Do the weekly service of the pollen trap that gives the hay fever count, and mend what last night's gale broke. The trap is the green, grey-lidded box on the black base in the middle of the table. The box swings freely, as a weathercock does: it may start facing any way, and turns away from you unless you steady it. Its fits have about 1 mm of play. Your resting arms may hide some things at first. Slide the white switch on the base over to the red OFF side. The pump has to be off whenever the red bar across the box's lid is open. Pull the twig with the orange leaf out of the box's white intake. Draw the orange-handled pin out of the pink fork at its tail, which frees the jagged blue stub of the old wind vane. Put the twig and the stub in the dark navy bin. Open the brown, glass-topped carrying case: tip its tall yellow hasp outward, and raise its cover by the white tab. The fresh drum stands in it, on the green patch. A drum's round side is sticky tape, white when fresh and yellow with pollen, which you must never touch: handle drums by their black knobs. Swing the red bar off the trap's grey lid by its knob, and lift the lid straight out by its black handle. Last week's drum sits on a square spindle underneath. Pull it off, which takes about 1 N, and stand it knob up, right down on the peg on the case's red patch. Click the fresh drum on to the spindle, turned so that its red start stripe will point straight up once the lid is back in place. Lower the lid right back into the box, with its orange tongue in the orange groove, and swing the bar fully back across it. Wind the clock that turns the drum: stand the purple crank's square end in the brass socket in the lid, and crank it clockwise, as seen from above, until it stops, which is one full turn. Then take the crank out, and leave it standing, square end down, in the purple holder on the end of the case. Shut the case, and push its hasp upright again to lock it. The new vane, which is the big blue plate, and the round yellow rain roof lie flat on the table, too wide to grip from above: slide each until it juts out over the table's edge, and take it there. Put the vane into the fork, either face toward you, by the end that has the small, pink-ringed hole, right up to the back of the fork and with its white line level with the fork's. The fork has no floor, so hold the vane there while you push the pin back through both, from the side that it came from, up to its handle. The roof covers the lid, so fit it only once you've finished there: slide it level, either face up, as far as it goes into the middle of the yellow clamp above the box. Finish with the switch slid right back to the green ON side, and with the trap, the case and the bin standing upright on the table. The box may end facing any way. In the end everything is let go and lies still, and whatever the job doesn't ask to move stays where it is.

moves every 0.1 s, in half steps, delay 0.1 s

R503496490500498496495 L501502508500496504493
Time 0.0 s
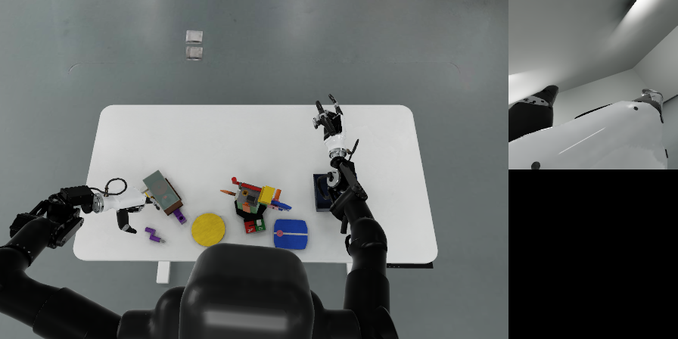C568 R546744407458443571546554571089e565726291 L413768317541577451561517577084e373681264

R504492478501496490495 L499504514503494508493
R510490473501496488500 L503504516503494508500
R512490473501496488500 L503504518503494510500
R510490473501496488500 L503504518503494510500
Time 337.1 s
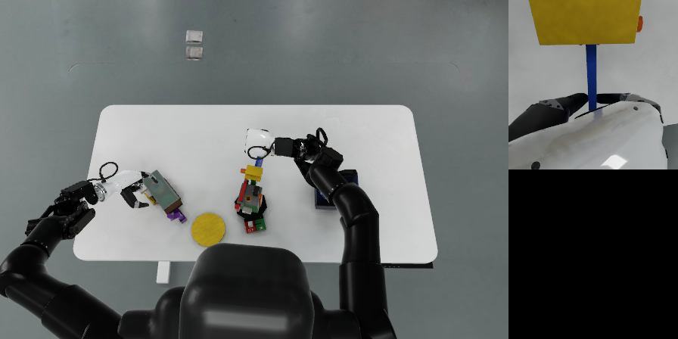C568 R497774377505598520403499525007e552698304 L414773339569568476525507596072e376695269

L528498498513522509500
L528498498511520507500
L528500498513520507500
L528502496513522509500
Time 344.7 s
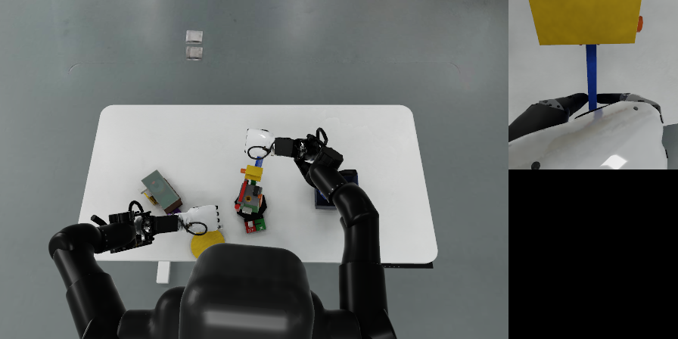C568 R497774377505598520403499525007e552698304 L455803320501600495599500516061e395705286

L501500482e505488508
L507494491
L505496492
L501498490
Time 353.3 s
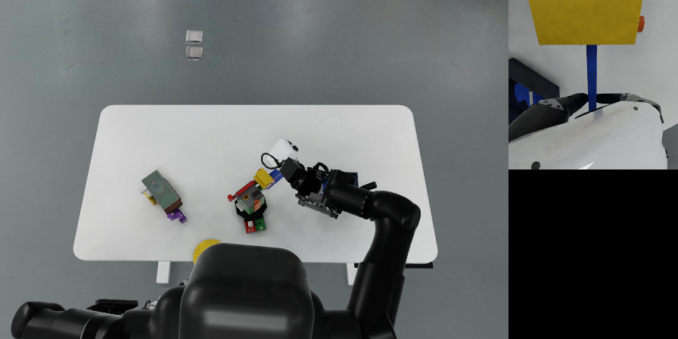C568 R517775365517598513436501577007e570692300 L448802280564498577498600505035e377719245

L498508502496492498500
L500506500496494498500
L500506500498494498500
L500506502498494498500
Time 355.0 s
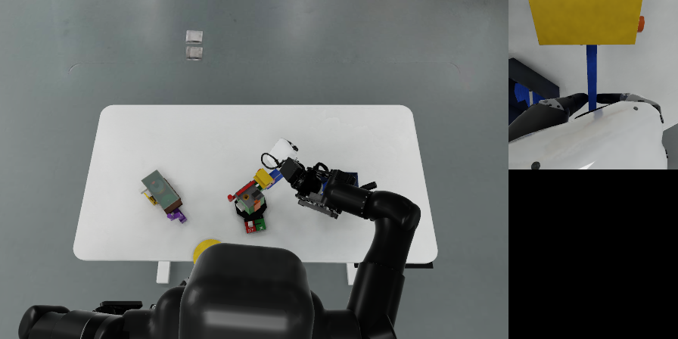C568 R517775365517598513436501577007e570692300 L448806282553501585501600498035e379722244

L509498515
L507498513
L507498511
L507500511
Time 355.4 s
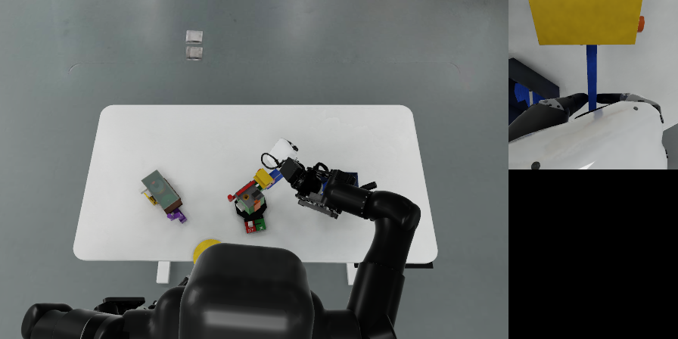C568 R517775365517598513436501577007e570692300 L450806284553501585501600498035e380723245

L507500511
L507500509
L505500510
L505498510
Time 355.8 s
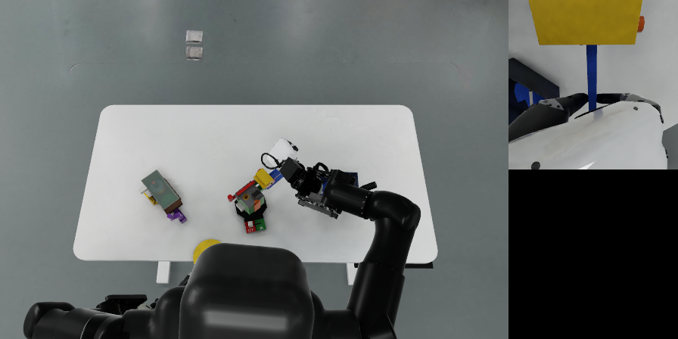C568 R517775365517598513436501577007e570692300 L451806286553501585501600498034e380724246

L503498510
L505498508
L505498508
L505500508
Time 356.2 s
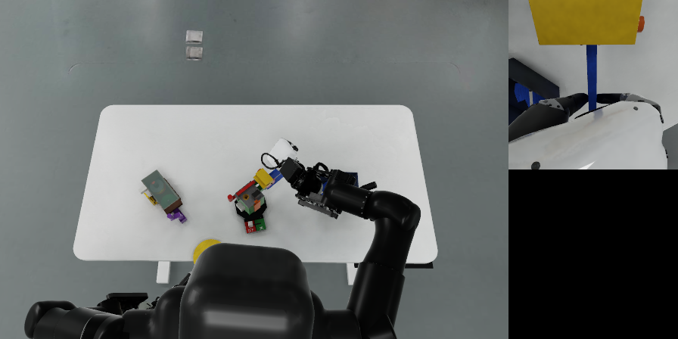C568 R517775365517598513436501577007e570692300 L451806287553501585501600498034e381724246

L505500508
L505500508
L505498508
L503498508
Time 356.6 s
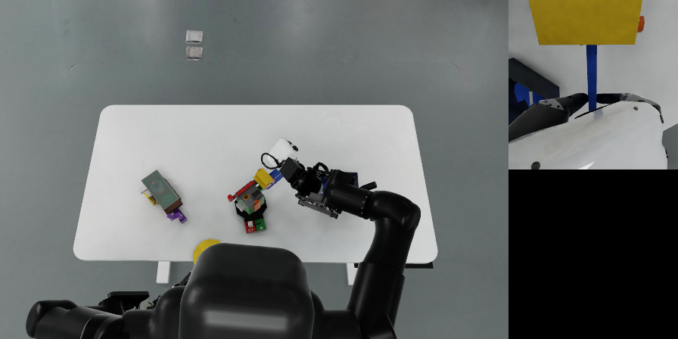C568 R517775365517598513436501577007e570692300 L452806288553501585501600498034e381724247

L505498508
L505500508
L504500506
L500500504
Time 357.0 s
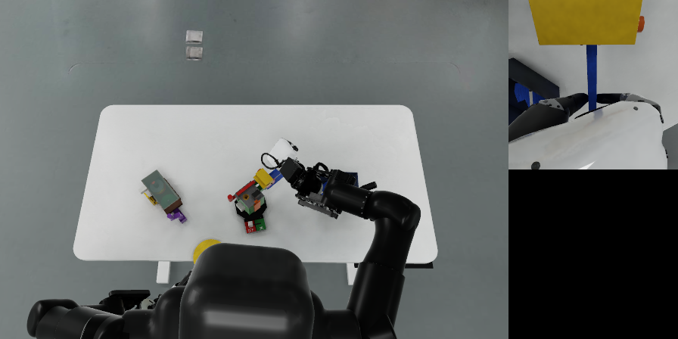C568 R517775365517598513436501577007e570692300 L453806289553501585501600498034e381724247

L500500504
L500500504500500500469
L500500504500500500469
hold
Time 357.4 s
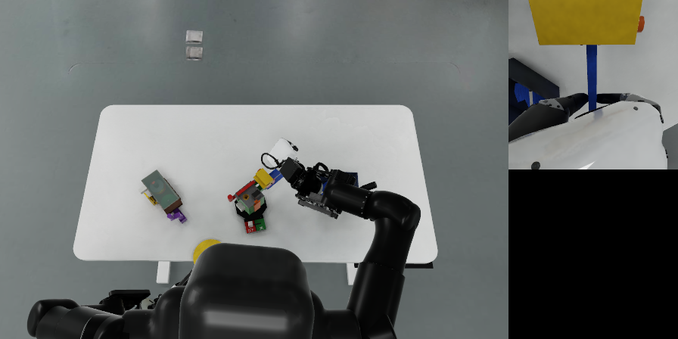C568 R517775365517598513436501577007e570692300 L453806289553501585501600498007e381724247

hold
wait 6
L500488500
L500476498
L498468498
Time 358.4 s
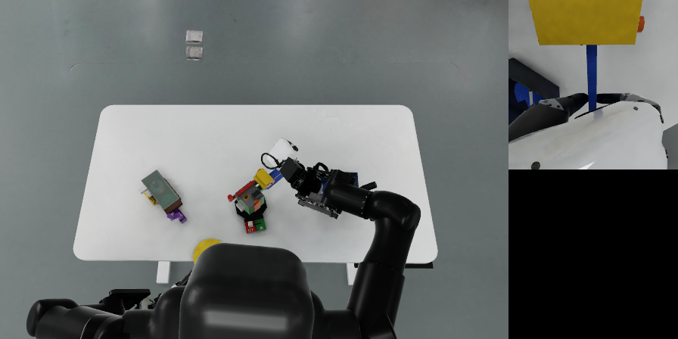C568 R517775365517598513436501577007e570692300 L453804289553501585501600498006e381724247

L494472499
L496474504
L499474508
L501470508
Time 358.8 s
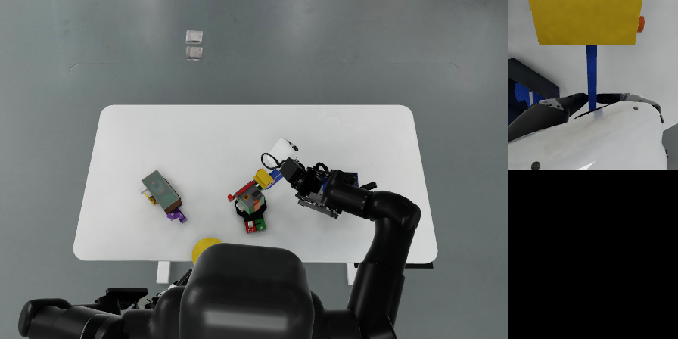C568 R517775365517598513436501577007e570692300 L453799289553501585501600498006e378720247

L501470508
L501470510
L501474508
L501474510
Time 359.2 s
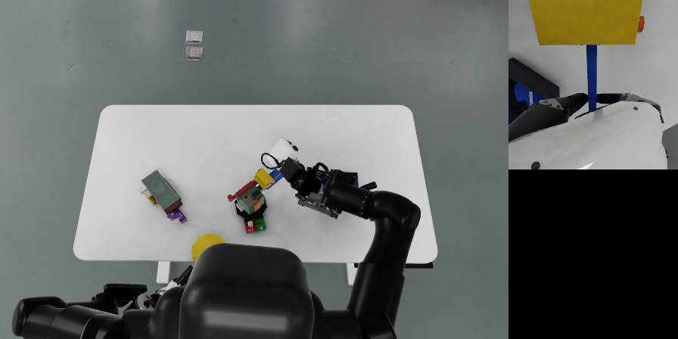C568 R517775365517598513436501577007e570692300 L454793291553501585501600498006e377717248

L501474512
L501472512
L503472512500502500499
L503472512
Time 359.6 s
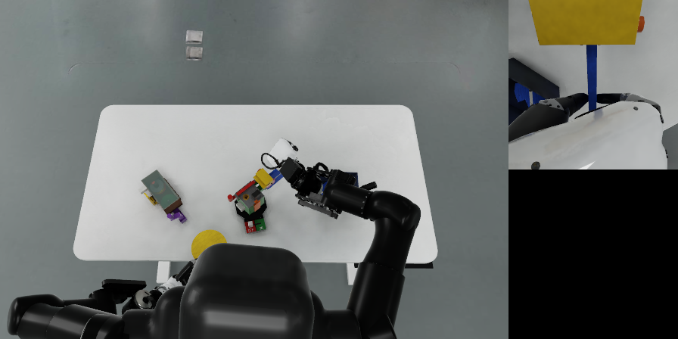C568 R517775365517598513436501577007e570692300 L454788293553502585501600497006e375715249

L503470512
L503472512
L501480510
L503480510
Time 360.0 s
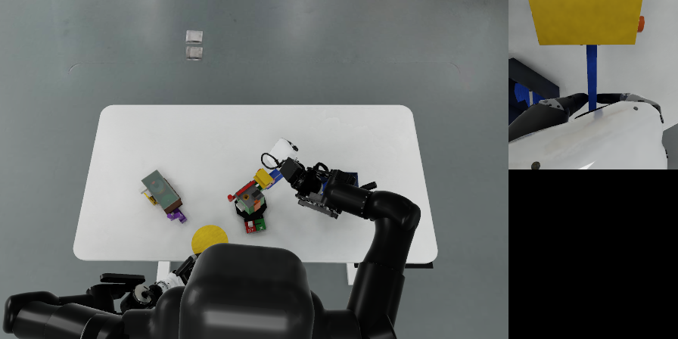C568 R517775365517598513436501577007e570692300 L455783295554502584501600497006e374712250

L505476510500502500499
L505472514
L503472514
L505472514
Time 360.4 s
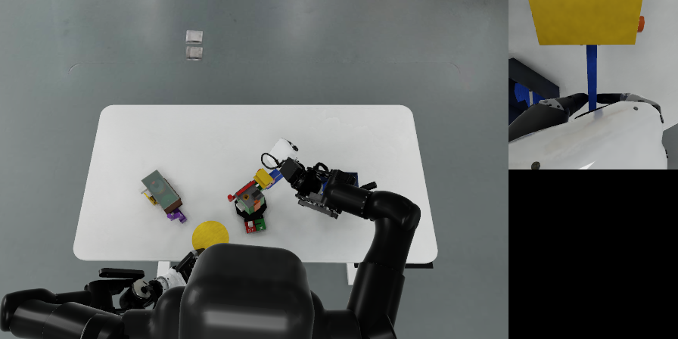C568 R517775365517598513436501577007e570692300 L456778298554502584501600497006e373710251

L505472512
L505472512
L507476515502502500499
L510478519
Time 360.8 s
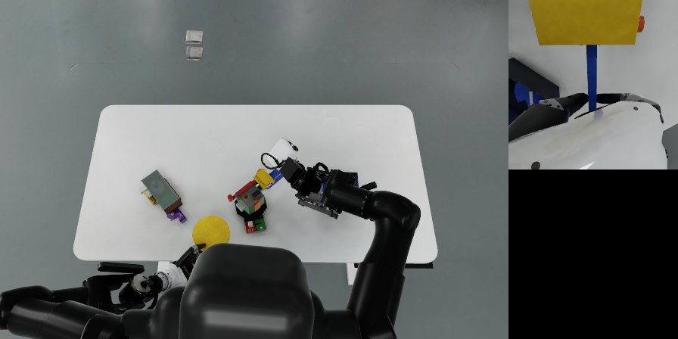C568 R517775365517598513436501577007e570692300 L457773300555502584501600497006e373708252

L510478519
L513476517
L513476517500504500499
L513478517
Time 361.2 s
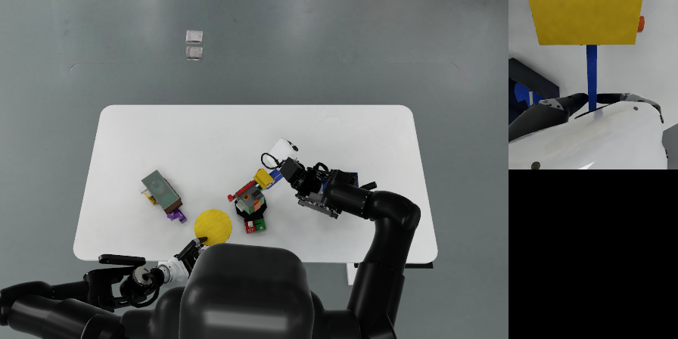C568 R517775365517598513436501577007e570692300 L459769304555502583501600497006e373707254

L509484513
L511488513
L516488519
L518488523e511494533
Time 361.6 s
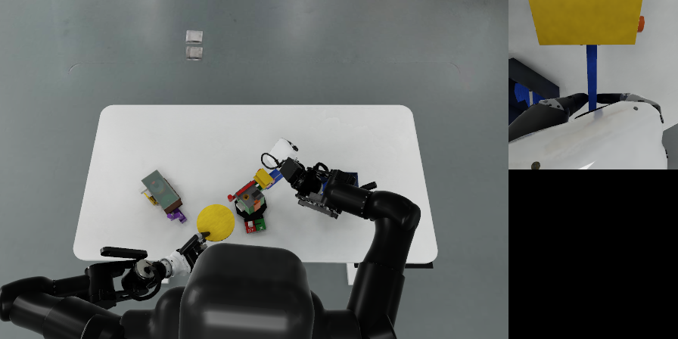C568 R517775365517598513436501577007e570692300 L461766307556502583501600497006e374707257

L518488523e511490537
L519480531
L518486525502504500499
L513492517
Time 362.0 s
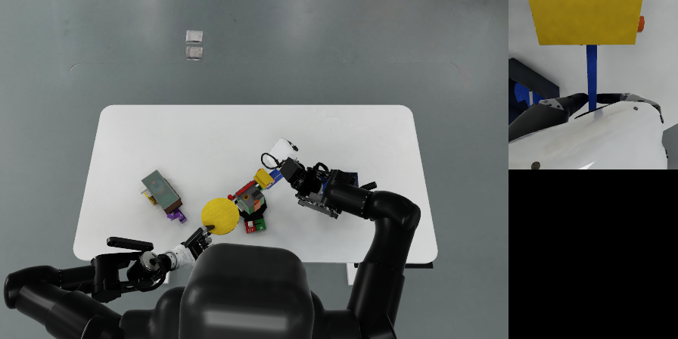C568 R517775365517598513436501577007e570692300 L464764312557502582501600497006e376706263

L513494517
L516494519e515492531
L520492522e517488537
L521486530
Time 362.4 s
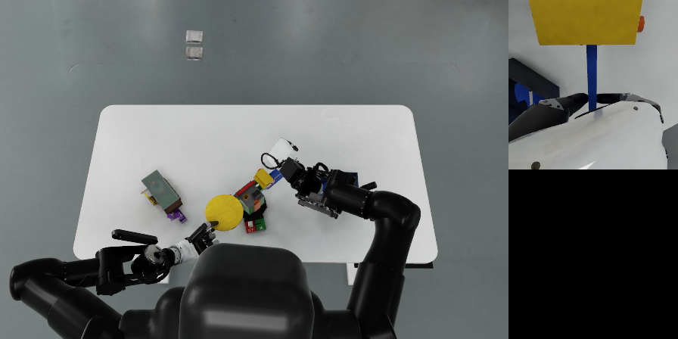C568 R517775365517598513436501577007e570692300 L467764315557503582501600496006e378706267

L520492524
L516494519
L515494517502502500499e514484529
L509498509e510478525
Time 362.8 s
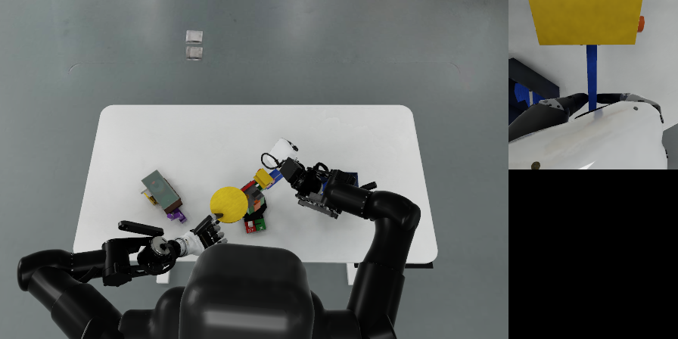C568 R517775365517598513436501577007e570692300 L470763319557502582501600497006e381706272

L509490517
L511498513
L511500511
L511500511
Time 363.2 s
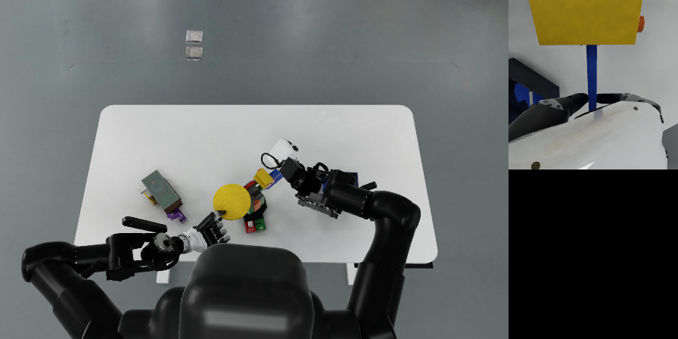C568 R517775365517598513436501577007e570692300 L472762322558501582501600498006e383704276

L509500509e512486521
L509500507e512482523
L509492515
L509498509
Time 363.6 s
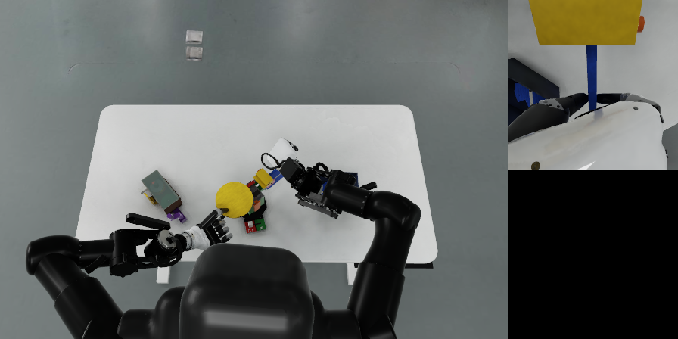C568 R517775365517598513436501577007e570692300 L474762324558501582501600498006e385702279

L506502503
L504502504
L504502504e507488513
L504502504e509486513
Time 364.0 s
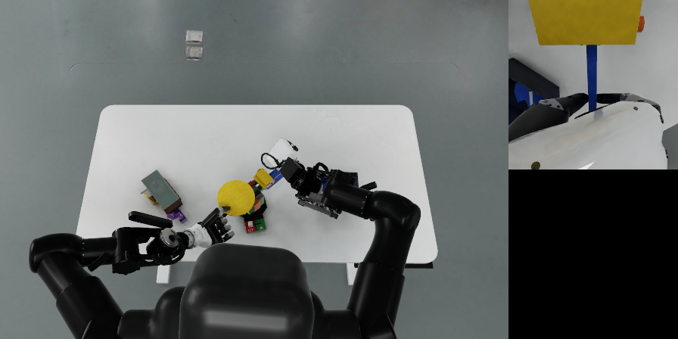C568 R517775365517598513436501577007e570692300 L475763324558502582501600497006e387702280

L507496509
L504500506
L504502502
L504502502
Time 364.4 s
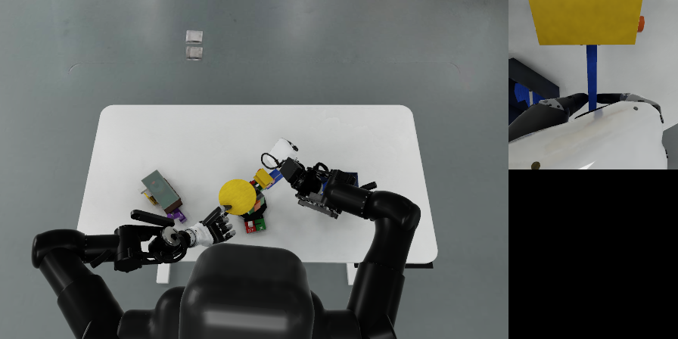C568 R517775365517598513436501577007e570692300 L476763326558501582501600498006e388701282

L504502504
L504502504e507490509
L504502504e509490511
L505498508
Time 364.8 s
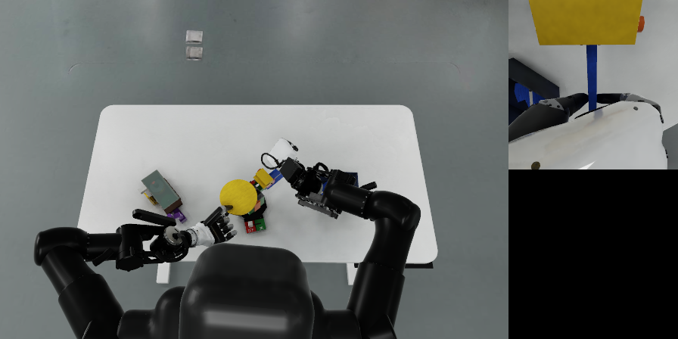C568 R517775365517598513436501577007e570692300 L477764326558502582501600497006e389701283

L504502506
L502502502
hold
hold
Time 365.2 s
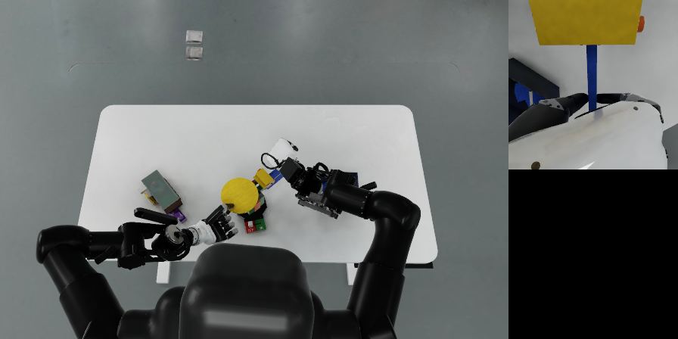C568 R517775365517598513436501577007e570692300 L478763327558501582501600498006e390700284

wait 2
L504504502
L510506505500502498499
L513506507502502496499
L511506507
L506506501
